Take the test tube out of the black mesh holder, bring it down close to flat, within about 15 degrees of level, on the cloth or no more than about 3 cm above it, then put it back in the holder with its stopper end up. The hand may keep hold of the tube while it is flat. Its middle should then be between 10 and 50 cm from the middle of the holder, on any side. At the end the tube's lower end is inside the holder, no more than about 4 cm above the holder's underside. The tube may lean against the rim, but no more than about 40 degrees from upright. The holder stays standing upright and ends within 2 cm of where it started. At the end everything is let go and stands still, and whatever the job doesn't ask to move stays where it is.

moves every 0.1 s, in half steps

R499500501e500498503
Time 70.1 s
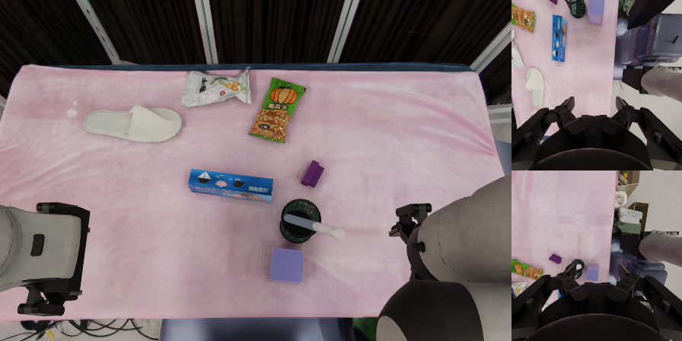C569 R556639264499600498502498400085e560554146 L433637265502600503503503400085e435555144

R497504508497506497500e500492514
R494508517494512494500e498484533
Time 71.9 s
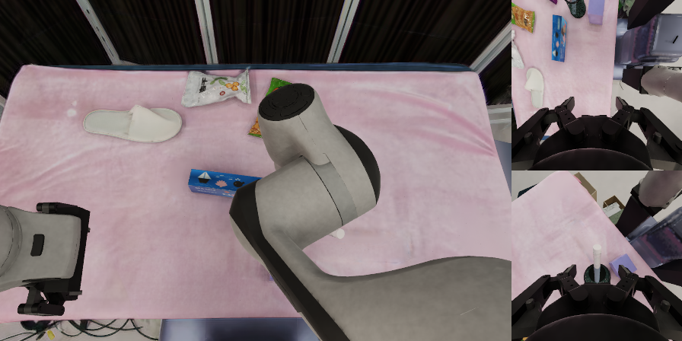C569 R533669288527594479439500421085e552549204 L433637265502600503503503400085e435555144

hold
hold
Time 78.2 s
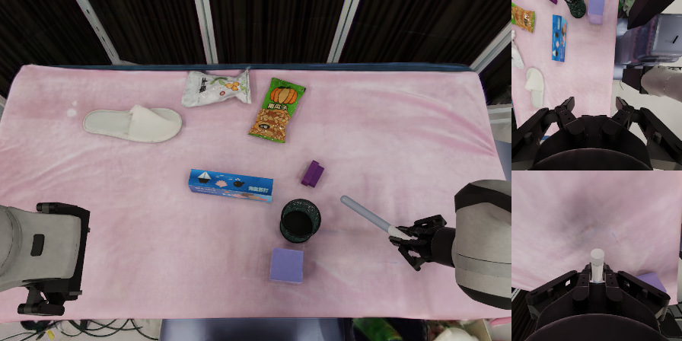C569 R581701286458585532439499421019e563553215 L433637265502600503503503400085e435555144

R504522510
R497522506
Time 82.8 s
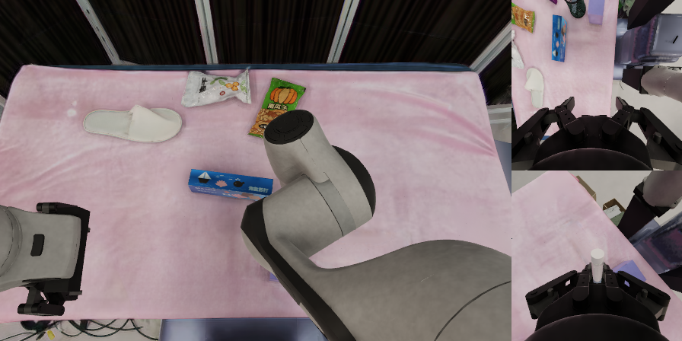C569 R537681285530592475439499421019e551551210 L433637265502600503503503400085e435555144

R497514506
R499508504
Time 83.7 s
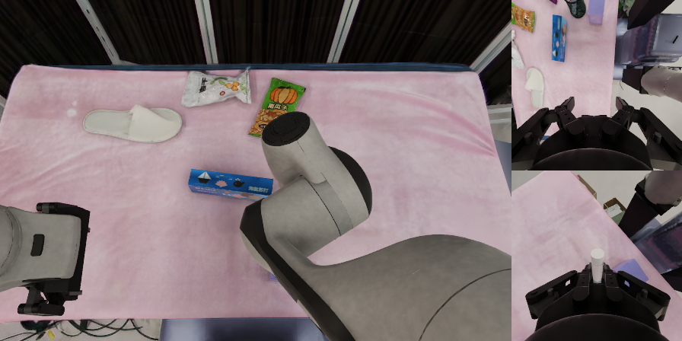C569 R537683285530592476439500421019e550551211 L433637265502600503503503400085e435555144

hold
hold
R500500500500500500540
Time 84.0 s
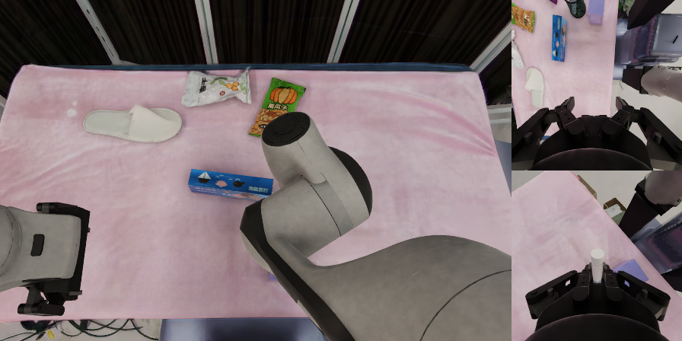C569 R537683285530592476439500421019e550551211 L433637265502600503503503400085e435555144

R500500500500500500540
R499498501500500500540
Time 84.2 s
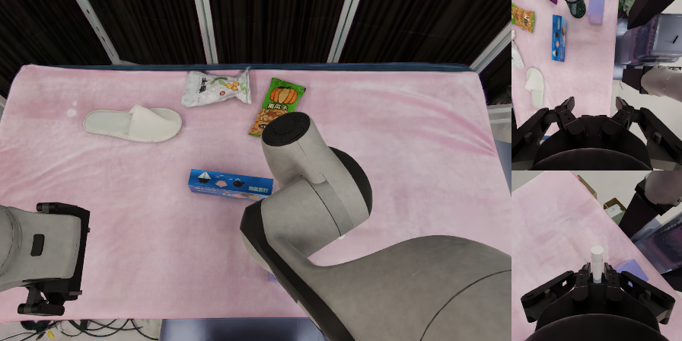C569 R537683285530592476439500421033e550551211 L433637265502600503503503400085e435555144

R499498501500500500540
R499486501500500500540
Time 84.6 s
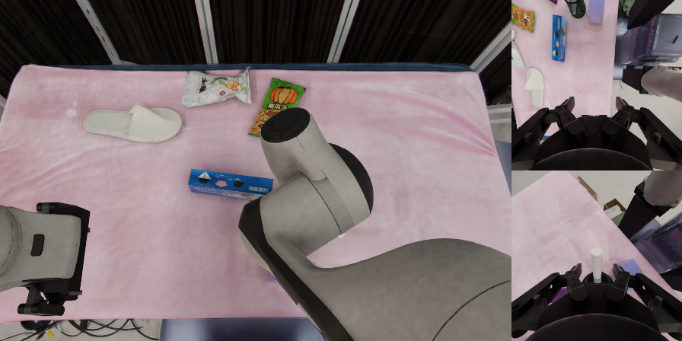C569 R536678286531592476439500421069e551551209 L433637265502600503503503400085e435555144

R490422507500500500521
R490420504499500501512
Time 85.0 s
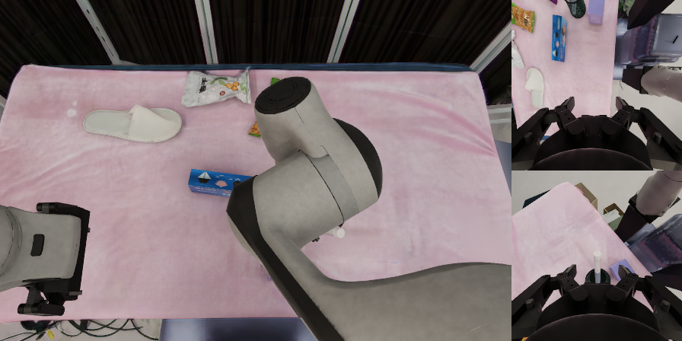C569 R535663287531592476439500421085e552548202 L433637265502600503503503400085e435555144

R492458503
R496476499
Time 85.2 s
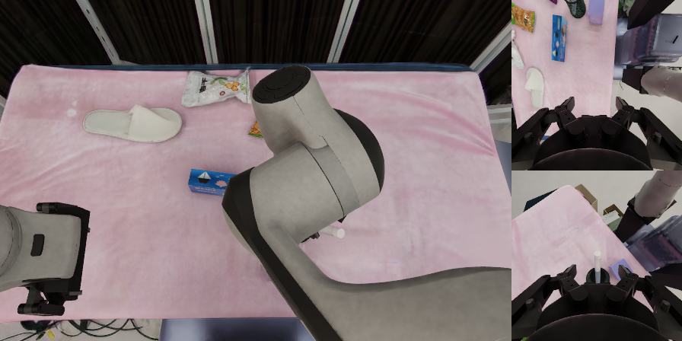C569 R534659287531592476439500421085e552548201 L433637265502600503503503400085e435555144

R497492497
R499504499
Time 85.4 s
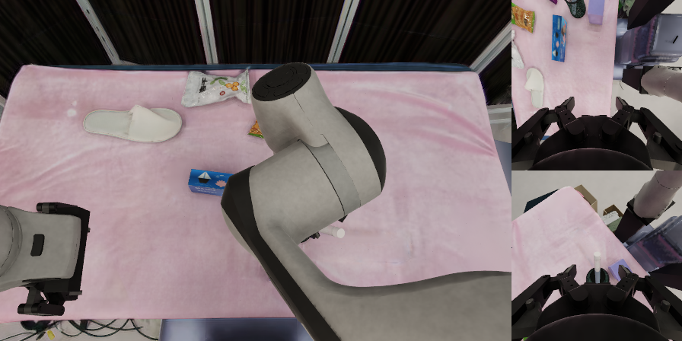C569 R535659287531592476439500421085e553548201 L433637265502600503503503400085e435555144

R497504500
R497502503
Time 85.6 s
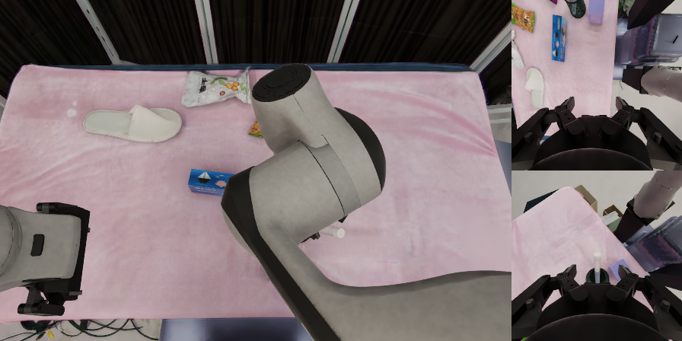C569 R535659287531592476439500421085e553548201 L433637265502600503503503400085e435555144

hold
hold
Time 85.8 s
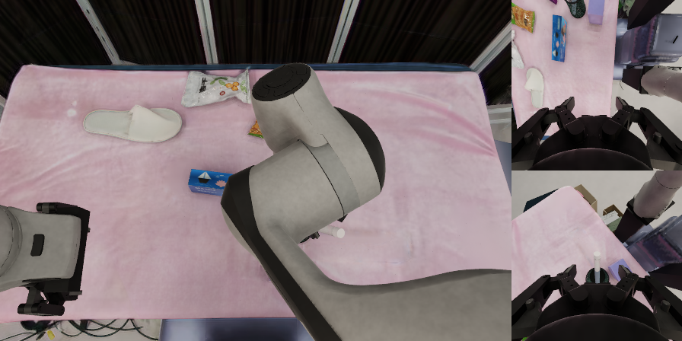C569 R534659287531592476439500421085e553548201 L433637265502600503503503400085e435555144

hold
hold
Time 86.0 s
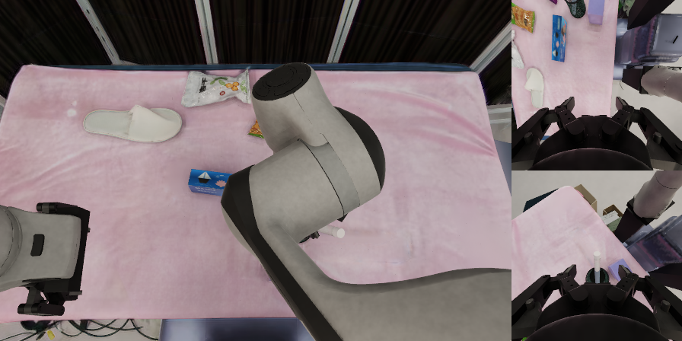C569 R534659287531592476439500421085e552548201 L433637265502600503503503400085e435555144

hold
hold
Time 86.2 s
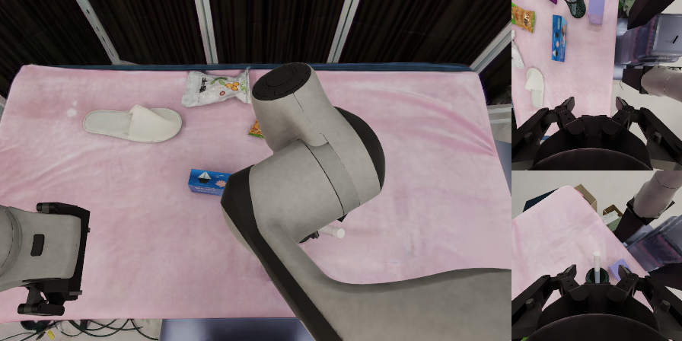C569 R534659287531592476439500421085e552548201 L433637265502600503503503400085e435555144

hold
hold
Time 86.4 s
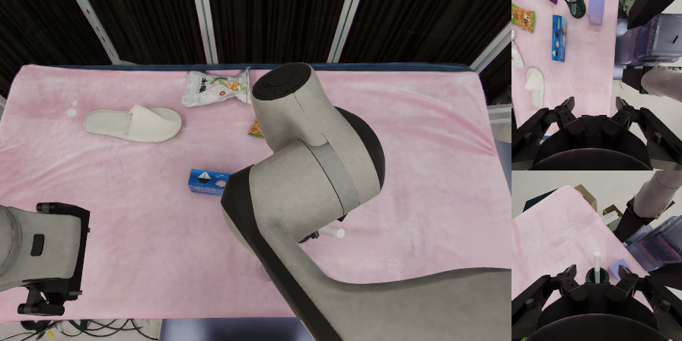C569 R534659287531592476439500421085e552548201 L433637265502600503503503400085e435555144

hold
hold
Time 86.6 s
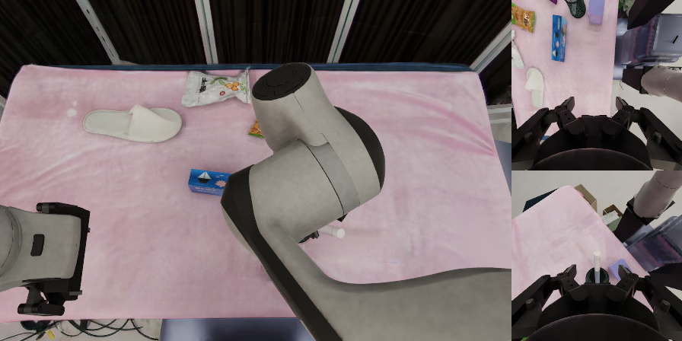C569 R534659287531592476439500421085e552548201 L433637265502600503503503400085e435555144

hold
hold
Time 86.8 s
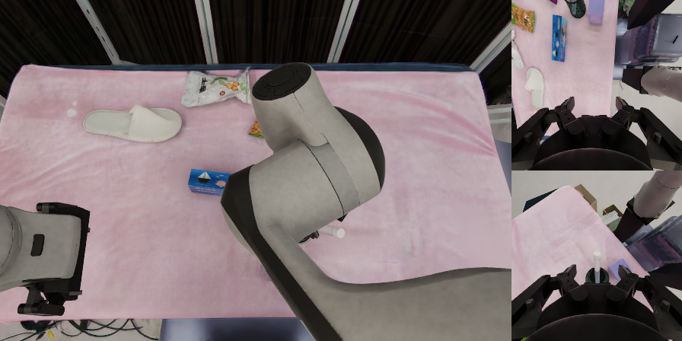C569 R534659287531592476439500421085e552548201 L433637265502600503503503400085e435555144

hold
hold
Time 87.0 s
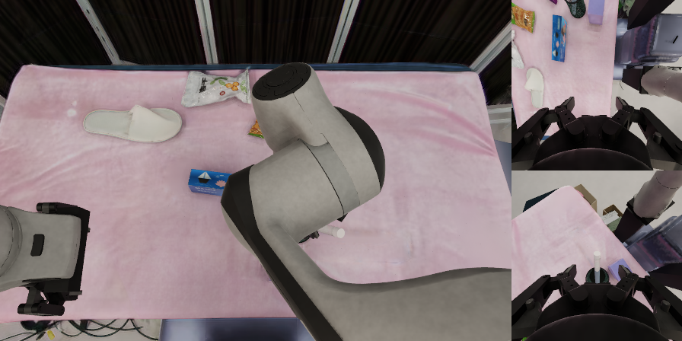C569 R534659287531592476439500421085e552548201 L433637265502600503503503400085e435555144

done
